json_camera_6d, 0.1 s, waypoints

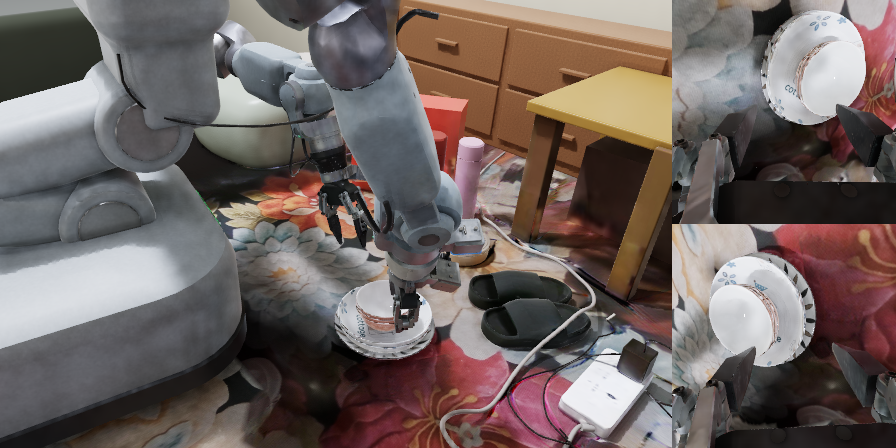R 102 147 912, -3 58 82, 6 82 -58, 69. L 30 34 1058, 25 93 26, 62 5 -78, 69. Camera 758, 0 -85 -53
{"right": {"position": [0.102, 0.147, 0.912], "rotation": [0.998, -0.031, 0.059, 0.059, 0.816, -0.575], "gripper": 0.069}, "left": {"position": [0.030, 0.034, 1.058], "rotation": [0.745, -0.351, 0.567, 0.621, 0.053, -0.782], "gripper": 0.069}}

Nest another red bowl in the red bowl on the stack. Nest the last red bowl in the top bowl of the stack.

{"done": true}
